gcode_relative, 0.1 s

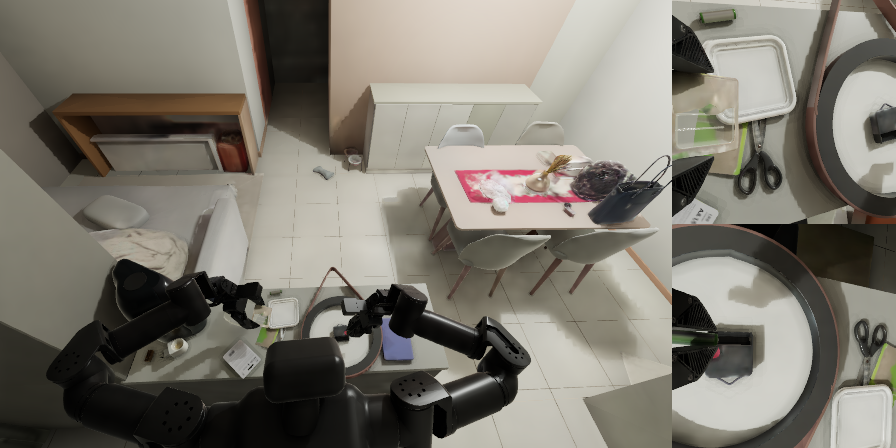R 313 -147 90, -5 40 -92, 99 11 0, 14. L 377 189 109, 0 -41 -91, -99 11 -5, 74. Camera -75 -50 1149, 65 -4 -76, -4 -100 2

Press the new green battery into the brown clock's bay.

T1 G91 G1 X-0.2 Y-2.2 Z-1.0 A-0.2 B0.1 C-0.3 S0.0
T2 G91 G1 X6.1 Y22.7 Z-1.9 A4.3 B-0.3 C-2.7 S59.6
